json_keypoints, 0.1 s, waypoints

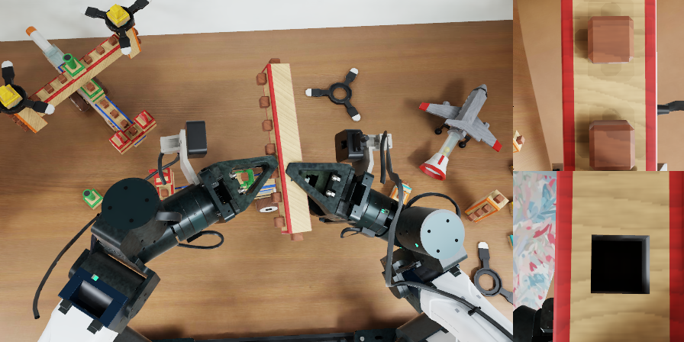R 229 -24 366, 37 88 31, 23 23 -95, 32. L 236 10 377, 50 -86 -8, -23 -23 95, 13. Camera 30 27 893, 36 -1 -93, -5 -100 -1
{"right": {"points": [184.8, -129.1, 329.8, 223.0, -29.7, 390.7, 234.8, -17.7, 342.0]}, "left": {"points": [176.0, 113.9, 386.9, 232.0, 6.6, 392.5, 239.6, 14.1, 361.1]}}

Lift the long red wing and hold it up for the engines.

{"right": {"points": [177.4, -124.7, 327.9, 206.5, -15.5, 369.4, 211.0, -11.3, 350.4]}, "left": {"points": [181.1, 106.1, 386.7, 233.8, -2.2, 385.1, 238.5, 2.2, 366.1]}}
